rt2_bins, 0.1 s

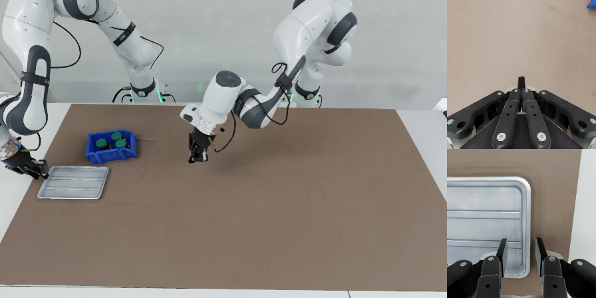R 550 -696 50, 0 7 -100, -2 -100 -7, 34. L 531 -124 134, 13 -35 -93, -93 -37 0, 0. Camera 1034 -24 881, -60 1 -80, 0 100 1

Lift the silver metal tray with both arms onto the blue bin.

0 128 128 128 128 128 128 156 128 128 128 128 128 128 255
